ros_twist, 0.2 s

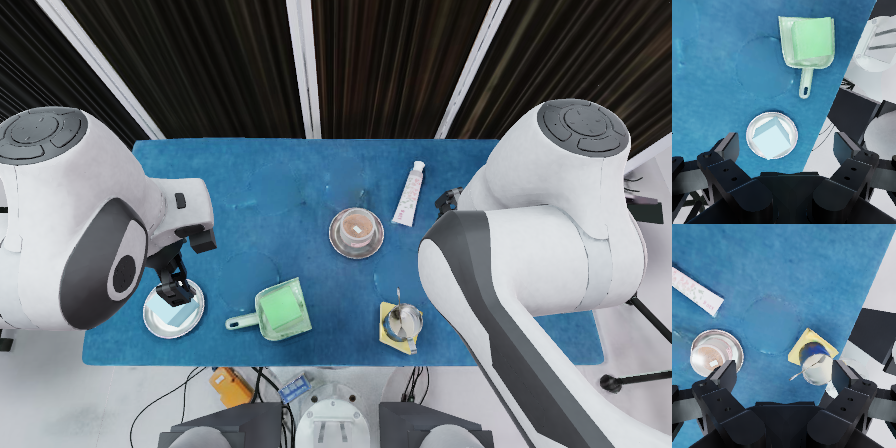R 354 -209 285, 1 0 -100, -95 -32 -1, 85. L 326 224 288, -4 3 -100, -95 -32 3, 85. Camera 166 -11 845, 39 -1 -92, 0 -100 1

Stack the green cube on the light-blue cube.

right_twist: {linear: {x: 0.052, y: 0.056, z: -0.075}, angular: {x: -0.02, y: -0.01, z: 0.70}}
right_gripper: {position: 0.085}
left_twist: {linear: {x: -0.003, y: -0.056, z: -0.068}, angular: {x: 0.07, y: 0.08, z: 0.72}}
left_gripper: {position: 0.085}
